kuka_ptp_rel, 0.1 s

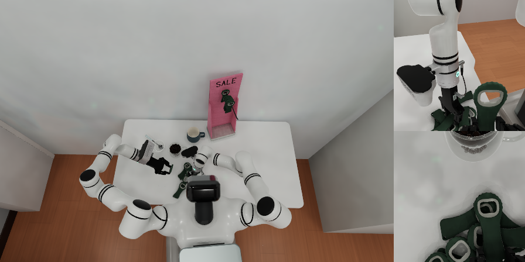R joints 73 120 -144 -46 69 58 35, 299 43 36, 1 16 -99, 46 -88 -14, 35. L joints -38 -66 -47 -61 -136 81 -69, 272 173 233, -19 -72 -66, -97 26 -1, 30. Camera -107 21 1411, 46 0 -89, -3 -100 -1

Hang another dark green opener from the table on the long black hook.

R: PTP_REL {A1 0.15, A2 -0.76, A3 0.10, A4 -1.58, A5 -0.04, A6 0.76, A7 0.91}
R: GRIP(0.0)
L: GRIP(0.0)
